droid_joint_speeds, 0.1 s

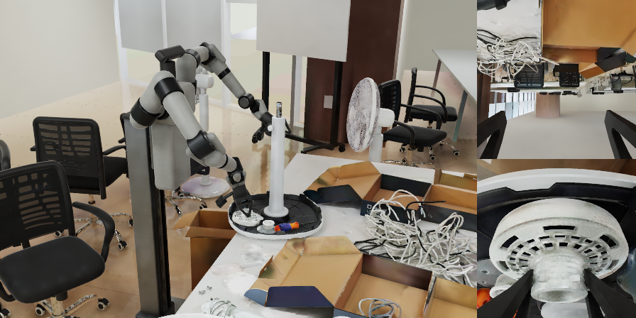R joints -49 15 -99 -93 -81 -19 -50, 279 80 58, 24 15 -96, -54 84 0, 44. L joints -82 93 -112 -102 -96 14 5, 352 416 309, 82 -7 -57, 8 100 0, 89. Camera 860 -1661 965, -31 89 -34, 94 33 0

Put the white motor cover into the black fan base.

[0.00, -0.02, 0.02, 0.01, 0.02, -0.02, 0.02, 0.34, 0.00, 0.00, 0.00, 0.00, 0.00, 0.00, 0.00, 0.00]
